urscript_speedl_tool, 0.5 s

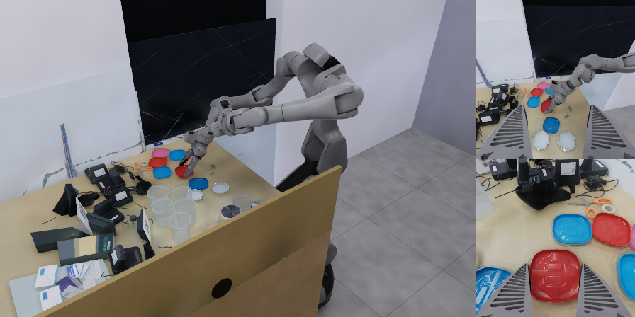R -277 1267 1753, -54 82 -22, -37 1 93, 93. L -100 892 1523, -34 55 76, 91 0 41, 118. Camera 1294, 0 56 83, 100 0 0

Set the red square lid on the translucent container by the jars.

speedl(in_tool([0.055, 0.001, -0.076, 0.00, 0.00, 0.00]), a=5) # right
rq_move(66) # right
speedl(in_tool([0.000, 0.000, 0.000, 0.00, 0.00, 0.00]), a=5) # left
rq_move(2) # left
